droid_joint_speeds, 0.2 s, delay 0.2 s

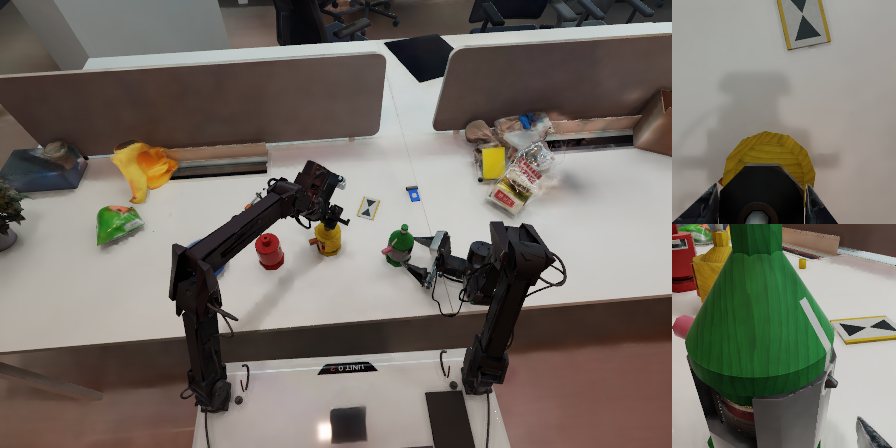R joints -11 114 23 73 -69 -19, 332 -209 51, 52 85 -14, 85 -52 0, 87. L joints -36 109 98 -47 -2 -1, 400 22 161, 41 -29 -86, -56 -83 1, 40. Camera -153 14 913, 57 -2 -82, -6 -100 -2

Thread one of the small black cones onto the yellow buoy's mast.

[0.00, 0.00, 0.00, 0.00, 0.00, 0.00, 0.00, -0.01, 0.00, -0.11, 0.11, 0.00, 0.00, 1.00]
